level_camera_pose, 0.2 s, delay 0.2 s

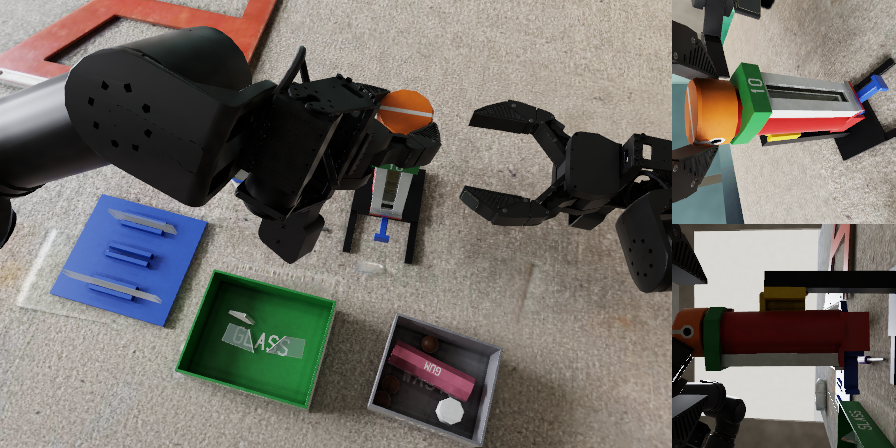R 146 524 328, -98 -1 20, -20 3 -98, 98. L 76 481 348, 52 61 60, -75 -1 66, 62. Camera 761, 0 91 41, 100 0 0
R537631332402499520480503402098 L519620337552561560425499566062

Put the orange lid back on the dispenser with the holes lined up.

L519621337552560560425499566048
